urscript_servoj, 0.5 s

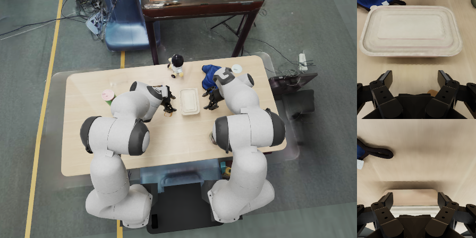R joints 16 29 -21 -121 62 123 -6, 544 -182 60, -1 61 -79, -100 -1 0, 75. L joints -10 30 -6 -120 -66 142 86, 544 9 44, 1 -63 -78, -100 -3 1, 75. Camera 77 11 1175, 31 -2 -95, -5 -100 0
servoj([0.2757, 0.5011, -0.3713, -2.1090, 1.0774, 2.1535, -0.1080]) # right
rq_move(31) # right
servoj([-0.1732, 0.5291, -0.0993, -2.0942, -1.1560, 2.4728, 1.4976]) # left
rq_move(30) # left

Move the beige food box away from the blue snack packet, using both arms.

servoj([0.2469, 0.5999, -0.3212, -2.0361, 1.1456, 2.1346, -0.1531]) # right
servoj([-0.1795, 0.5865, -0.1293, -2.0405, -1.1726, 2.4989, 1.4961]) # left
